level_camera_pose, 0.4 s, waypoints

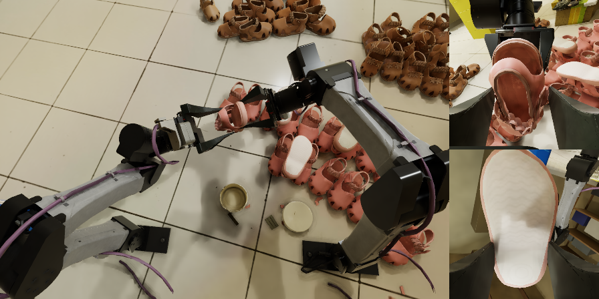R 21 477 263, -90 42 -14, 28 31 -91, 54. L -19 467 242, 95 -20 23, 29 35 -89, 59. Camera 722, -4 94 34, 100 4 0
R505619316410542486528531409054 L495617311595480523529535411059

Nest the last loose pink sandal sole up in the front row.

R505618315410542487528531409013 L495616310595480523529534411087
